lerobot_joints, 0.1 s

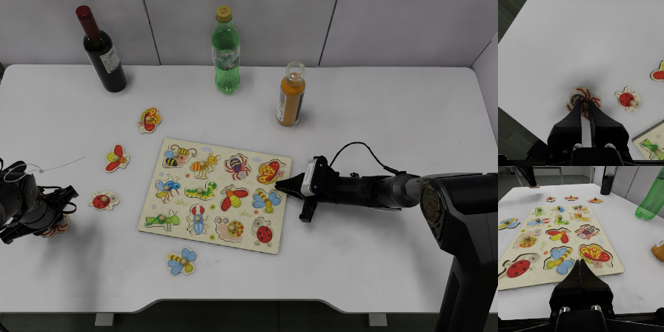R joints 8 130 -53 -78 -54 20, 362 -78 17, 24 85 -46, 96 -27 0, 0. L joints 10 92 -41 11 35 -39, 262 386 54, 11 14 -98, 68 -73 -3, 11. Camera 9 -3 847, 44 0 -90, 1 -100 1
{"right_j1.pos": 7.6, "right_j2.pos": 129.7, "right_j3.pos": -52.8, "right_j4.pos": -77.8, "right_j5.pos": -54.4, "right_j6.pos": 20.0, "right_grip.pos": 0, "left_j1.pos": 9.7, "left_j2.pos": 91.8, "left_j3.pos": -41.2, "left_j4.pos": 11.2, "left_j5.pos": 35.2, "left_j6.pos": -39.2, "left_grip.pos": 11}

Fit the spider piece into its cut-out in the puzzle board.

{"right_j1.pos": 7.5, "right_j2.pos": 130.0, "right_j3.pos": -52.6, "right_j4.pos": -78.2, "right_j5.pos": -53.1, "right_j6.pos": 20.0, "right_grip.pos": 0, "left_j1.pos": 1.3, "left_j2.pos": 91.0, "left_j3.pos": -44.3, "left_j4.pos": 8.9, "left_j5.pos": 37.9, "left_j6.pos": -34.0, "left_grip.pos": 0}
